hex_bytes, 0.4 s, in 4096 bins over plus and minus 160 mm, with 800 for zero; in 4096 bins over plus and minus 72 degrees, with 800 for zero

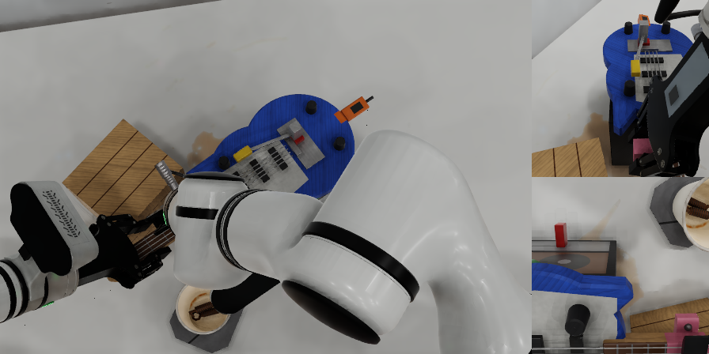R -108 884 230, -20 94 29, -82 0 -57, 27. L -142 879 183, 55 74 38, 57 0 -82, 36. Camera 1037, 0 96 29, 100 0 0

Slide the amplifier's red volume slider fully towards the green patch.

7A97CA62F7D281A8989148D98506828008008006CC
